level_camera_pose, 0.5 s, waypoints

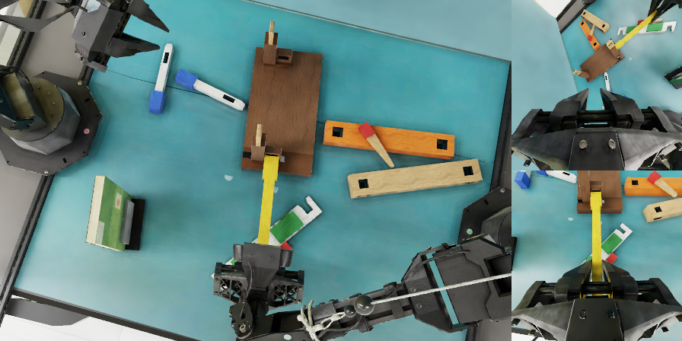R 11 927 64, 8 75 66, 100 -2 -9, 19. L -150 697 377, 70 72 -5, -52 45 -73, 24. Camera 979, 0 97 23, 100 0 0
R503732266508575566600498491019 L463674344570572495448545427024

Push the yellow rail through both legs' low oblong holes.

R502730265508574566599499489000 L463674344570571496449546427025
